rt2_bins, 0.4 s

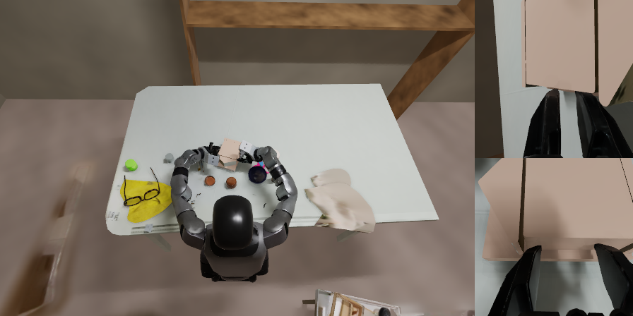R 408 -31 44, 34 66 -66, 93 -35 14, 44. L 442 71 43, 53 -68 -50, -53 19 -83, 12. Camera -199 9 1042, 51 -2 -86, -1 -100 2

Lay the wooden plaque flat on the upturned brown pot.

0 118 127 148 128 128 129 118 117 129 149 128 128 129 217
